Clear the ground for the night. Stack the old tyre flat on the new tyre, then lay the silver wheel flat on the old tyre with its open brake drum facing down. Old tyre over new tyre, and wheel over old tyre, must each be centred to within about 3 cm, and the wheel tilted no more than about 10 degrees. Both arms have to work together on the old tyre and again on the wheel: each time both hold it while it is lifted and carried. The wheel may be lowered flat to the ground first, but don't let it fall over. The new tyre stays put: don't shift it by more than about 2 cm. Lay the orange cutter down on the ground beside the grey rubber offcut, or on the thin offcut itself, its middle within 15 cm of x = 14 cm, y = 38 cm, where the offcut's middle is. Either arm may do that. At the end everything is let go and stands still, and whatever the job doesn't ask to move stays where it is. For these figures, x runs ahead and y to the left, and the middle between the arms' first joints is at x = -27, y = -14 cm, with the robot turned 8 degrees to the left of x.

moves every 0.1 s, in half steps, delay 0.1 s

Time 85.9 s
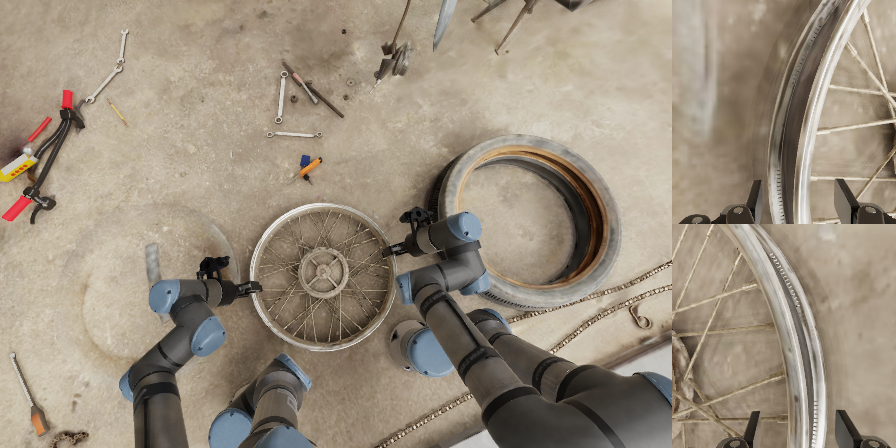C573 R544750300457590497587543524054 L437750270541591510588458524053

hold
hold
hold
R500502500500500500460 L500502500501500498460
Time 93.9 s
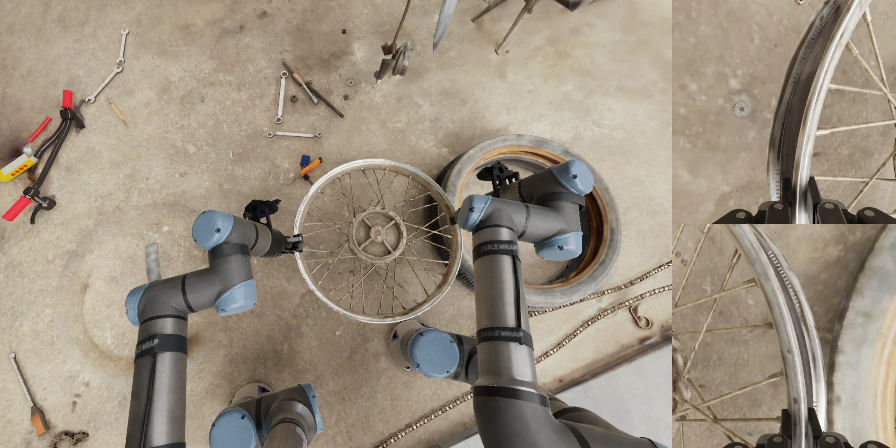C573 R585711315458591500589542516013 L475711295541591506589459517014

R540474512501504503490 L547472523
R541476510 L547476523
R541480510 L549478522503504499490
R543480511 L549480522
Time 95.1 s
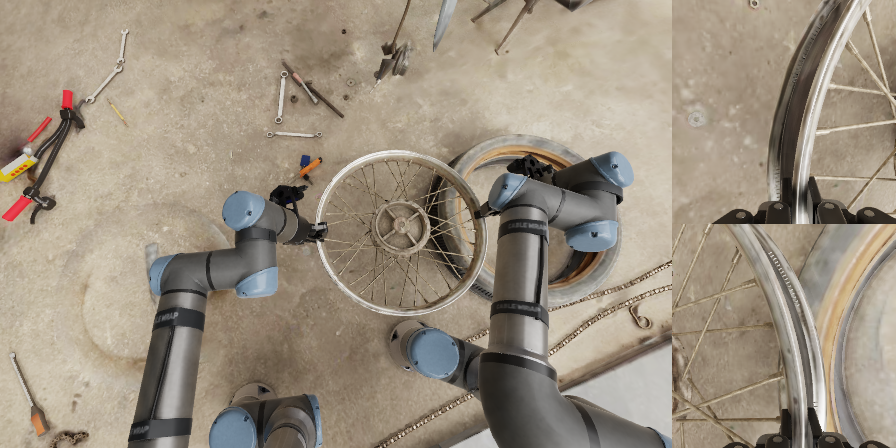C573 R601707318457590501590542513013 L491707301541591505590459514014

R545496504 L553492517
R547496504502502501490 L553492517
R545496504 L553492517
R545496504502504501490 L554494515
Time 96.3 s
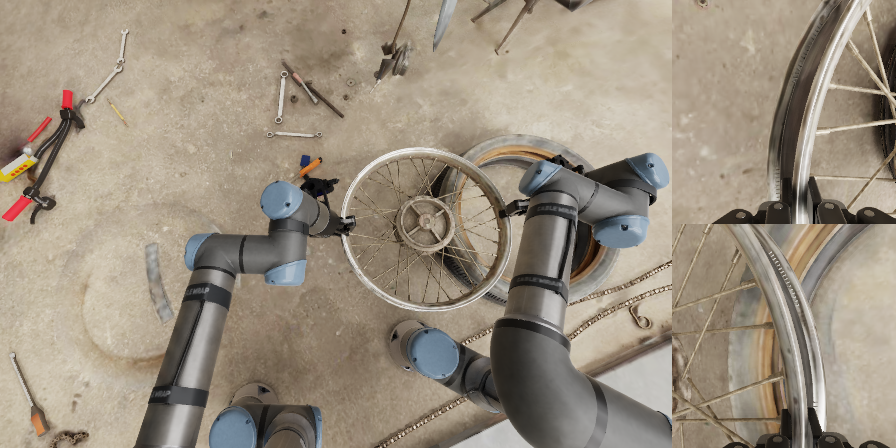C573 R619707319458591503590542510013 L509708306541591503590459511014

R537496503 L544494514
R537496503 L544494514503504499490
R539496503 L548494515
R543496505499502502490 L550494516
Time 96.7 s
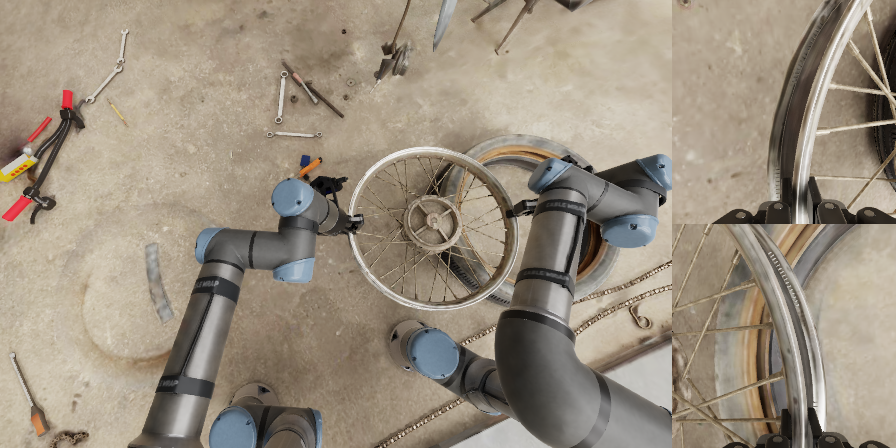C573 R624708319458591503590542509013 L513708307541591503591459510014

R545496505 L552494516
R545498504499504502490 L553494517503504499490
R547498504 L553494517
R547498504 L553494517
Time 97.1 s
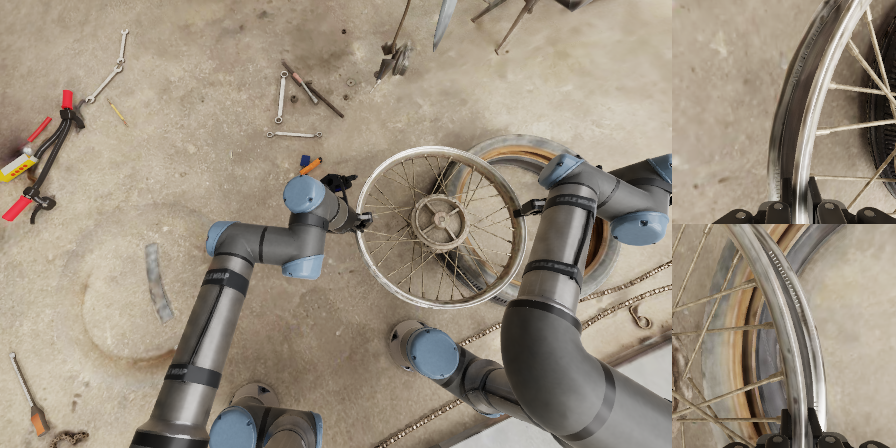C573 R629708319457590503590542508013 L518709308541591503591459509014

R537496503 L544492514
R537496505 L544492514
R537496505502502501490 L544492514501502498490
R539496503 L548492515501504498490
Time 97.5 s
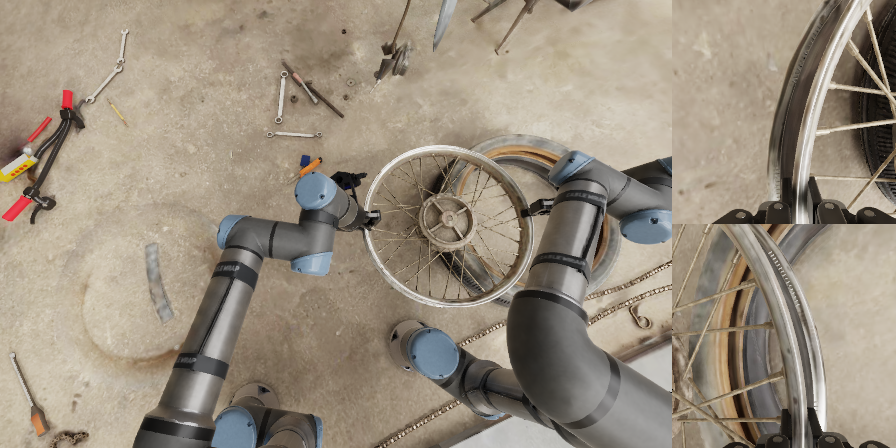C573 R635708319457590504590542507013 L524709310541591502591459508014

R543496505 L550492516
R545496504502504501490 L552492516
R545496504 L552494514
R547496504 L554494515503504497490
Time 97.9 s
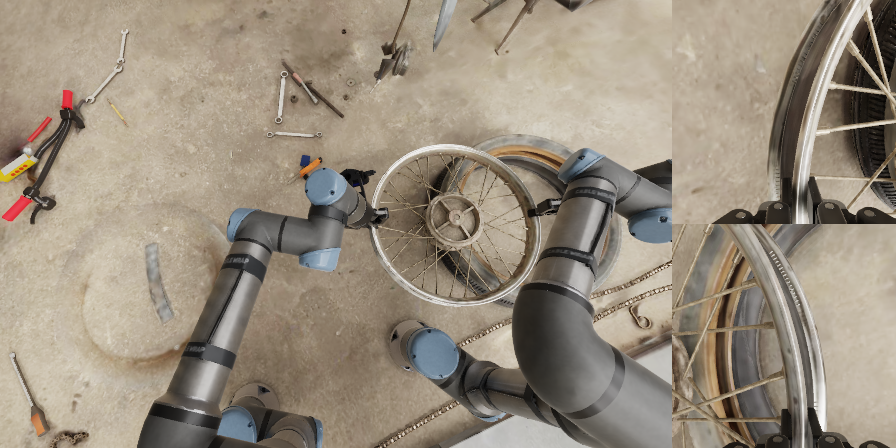C573 R640709320457590504590543506013 L529709311541591501591459508014

R547496506 L554494515
R537496505 L544492514
R537496505500502500490 L544492514
R537496505 L544492514
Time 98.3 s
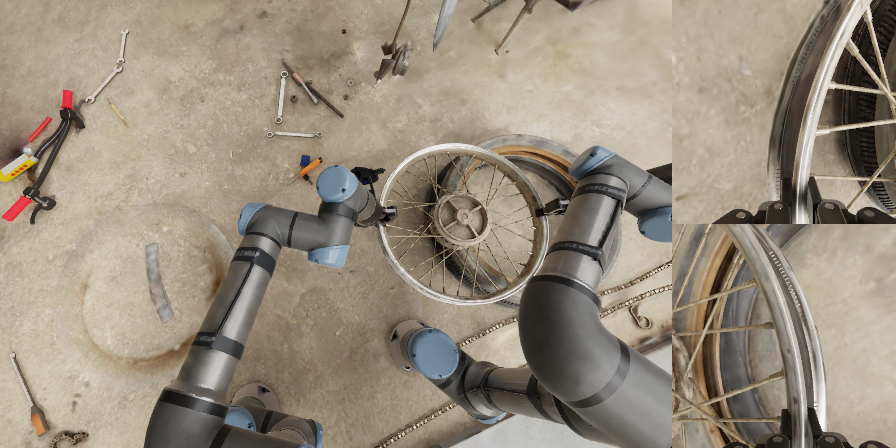C573 R645709320457590505590543506013 L534710313542591501591458506014

R539496503 L548490515503502499490
R543496505500504500490 L550490516
R545496505 L552490516503504499490
R545496505 L553492517
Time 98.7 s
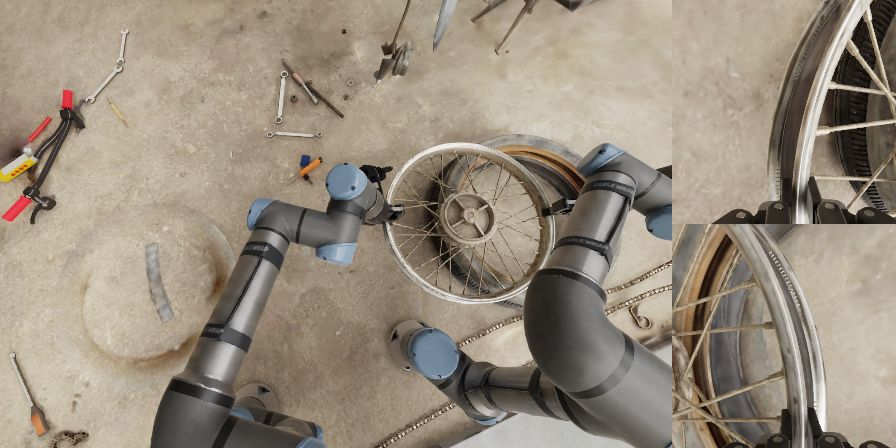C573 R650709320457590505590542505013 L539710314542591501591459506014

R547496506 L553492517
R547496504502502501490 L553492517
R537494505 L544492514
R537494505 L544492514503504499490
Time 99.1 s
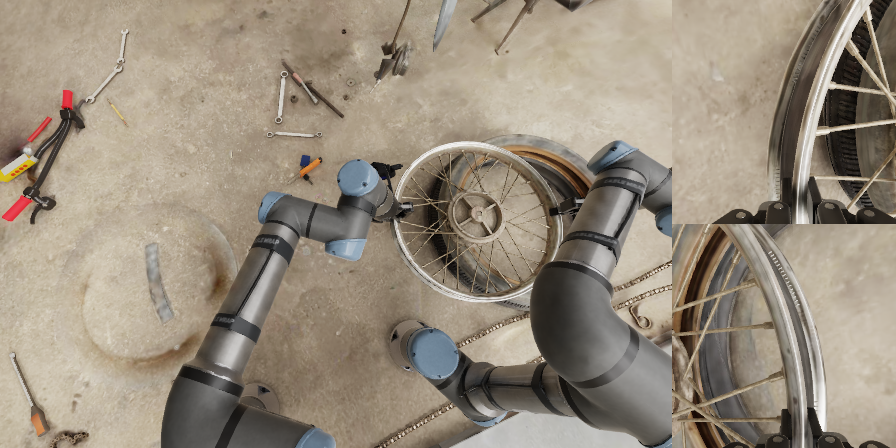C573 R656709321457590505590543504013 L545710316542591501591458505014

R537494505502502501490 L544492514
R541494504 L548492515
R543496505500504500490 L550492516
R545496505 L552492516501504498490
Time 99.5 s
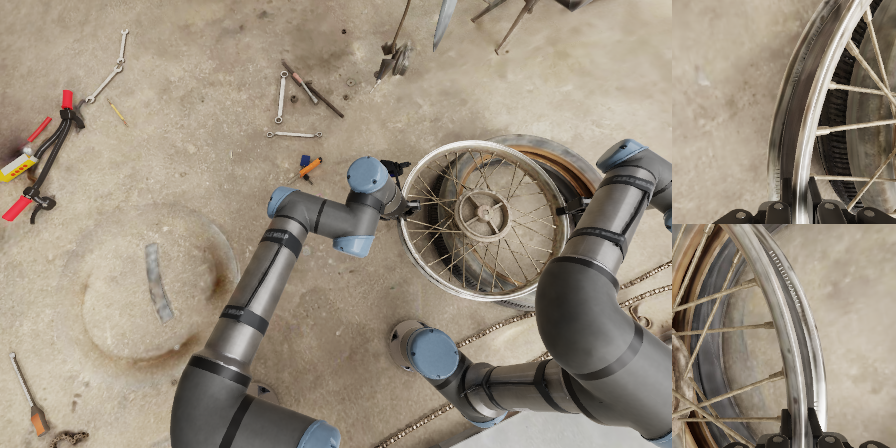C573 R661709321457590506590543503013 L550710317541591500591459504014

R545496505 L554492515
R547496506 L554492515
R547496506503502499490 L554490515
R535494504 L543490511
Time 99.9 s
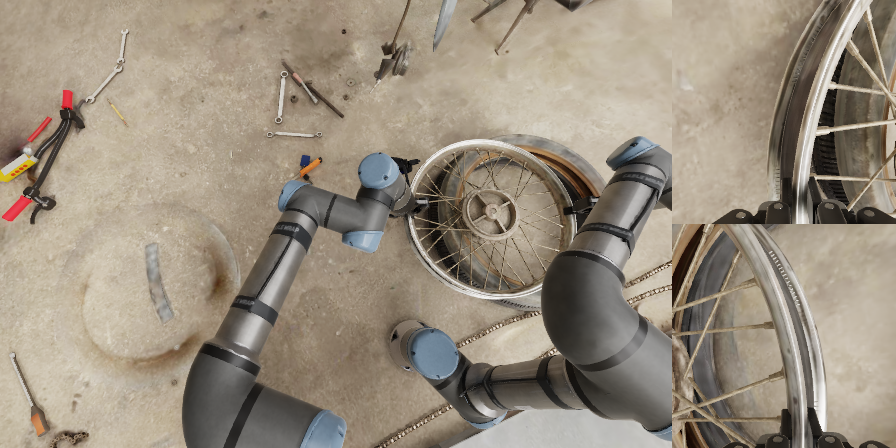C573 R667710321457590506590543502013 L555710319542591500591459503014

R535494504 L543490511503504499490
R537494505502502501490 L543490511
R538494505 L547492512
R543494505500504500490 L550492514
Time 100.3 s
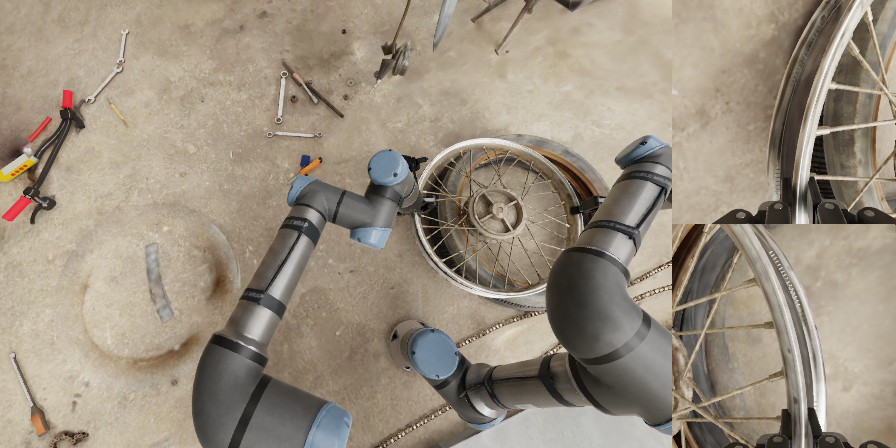C573 R671710322458590507591542501013 L560710320541591499591459502014

R545494505 L552492514
R545494505 L552492514501504498490
R545494505 L554492515
R547496506500502500490 L554492515
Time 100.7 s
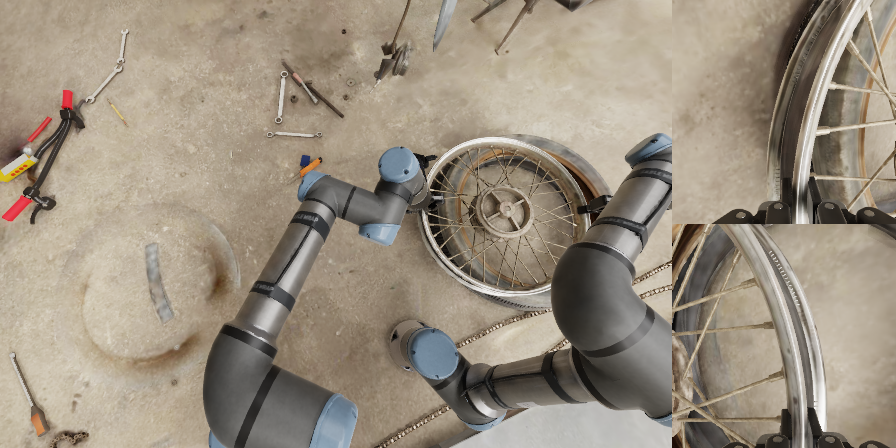C573 R676710322458590507591542500013 L565711322541591499591459501014

R537494505 L543490511
R537494505 L543490511
R537494505502502501490 L545490512
R538494505 L547490512501504498490
